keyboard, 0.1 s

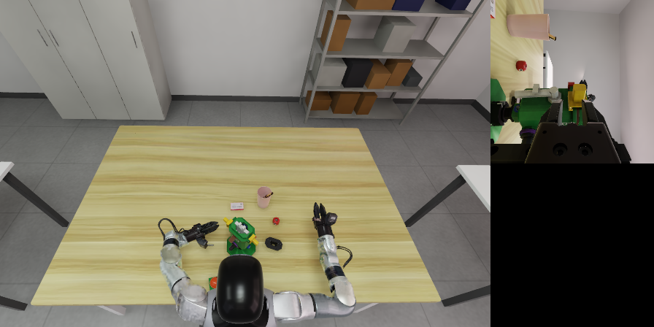R 327 855 505, -1 -8 100, -94 -34 -4, 20. L -102 958 463, 92 -11 39, -11 -99 0, 22. Camera 1116, 2 76 65, 100 -3 0

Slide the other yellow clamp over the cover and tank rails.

R> x1 L> d4 r4 s4 i3 q2 l1 x22
